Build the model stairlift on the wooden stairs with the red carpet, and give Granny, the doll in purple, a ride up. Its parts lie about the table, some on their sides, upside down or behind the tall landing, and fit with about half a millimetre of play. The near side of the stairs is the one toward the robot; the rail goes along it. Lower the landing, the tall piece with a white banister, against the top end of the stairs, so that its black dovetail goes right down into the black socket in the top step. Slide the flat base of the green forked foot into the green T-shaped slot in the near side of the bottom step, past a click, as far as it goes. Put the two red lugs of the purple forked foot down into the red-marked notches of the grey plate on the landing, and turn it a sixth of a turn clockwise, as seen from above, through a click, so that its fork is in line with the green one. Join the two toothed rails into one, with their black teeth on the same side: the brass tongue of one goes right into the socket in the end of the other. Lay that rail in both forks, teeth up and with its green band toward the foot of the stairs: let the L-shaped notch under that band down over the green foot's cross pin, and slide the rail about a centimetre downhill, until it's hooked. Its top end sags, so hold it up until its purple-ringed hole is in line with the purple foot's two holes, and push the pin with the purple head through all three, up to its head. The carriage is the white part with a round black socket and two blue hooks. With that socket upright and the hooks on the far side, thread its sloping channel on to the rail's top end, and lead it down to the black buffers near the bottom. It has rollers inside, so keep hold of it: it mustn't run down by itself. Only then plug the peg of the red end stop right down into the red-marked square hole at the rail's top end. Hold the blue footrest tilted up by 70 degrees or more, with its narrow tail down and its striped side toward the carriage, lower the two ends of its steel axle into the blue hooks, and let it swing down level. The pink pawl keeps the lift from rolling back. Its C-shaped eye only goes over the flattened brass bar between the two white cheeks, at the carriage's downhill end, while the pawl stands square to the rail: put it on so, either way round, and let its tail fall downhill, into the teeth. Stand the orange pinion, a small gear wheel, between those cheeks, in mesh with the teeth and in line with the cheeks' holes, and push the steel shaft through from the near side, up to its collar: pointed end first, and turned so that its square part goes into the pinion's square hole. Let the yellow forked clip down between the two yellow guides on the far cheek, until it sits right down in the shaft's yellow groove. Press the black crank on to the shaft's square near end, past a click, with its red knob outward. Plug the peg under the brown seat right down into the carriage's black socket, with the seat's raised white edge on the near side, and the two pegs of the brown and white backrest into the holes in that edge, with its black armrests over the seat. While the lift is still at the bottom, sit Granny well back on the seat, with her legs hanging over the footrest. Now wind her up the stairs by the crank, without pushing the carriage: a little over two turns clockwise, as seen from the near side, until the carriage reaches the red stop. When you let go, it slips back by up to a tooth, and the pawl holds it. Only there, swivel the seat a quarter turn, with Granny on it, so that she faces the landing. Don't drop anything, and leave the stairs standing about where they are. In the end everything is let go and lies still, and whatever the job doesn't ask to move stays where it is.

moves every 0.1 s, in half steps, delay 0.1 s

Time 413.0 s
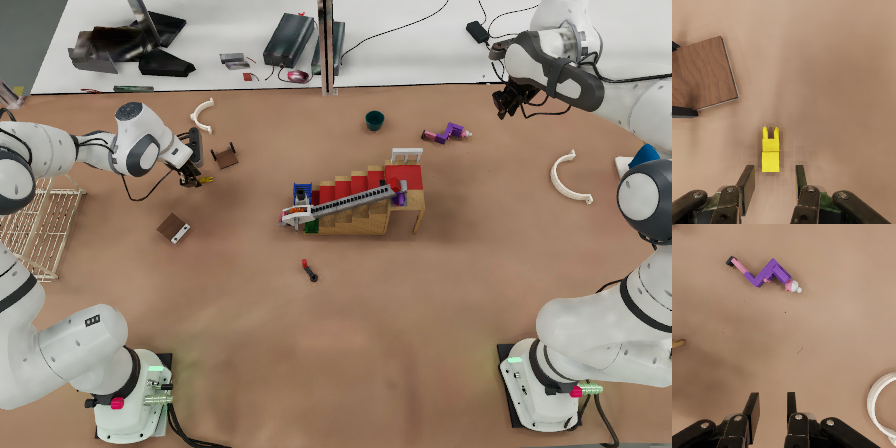C564 R613733450500600500593501537026e632642334 L387798439519598504519501402038e342662347

L504518509
L504516509
L502514508
L501514510
L502512508
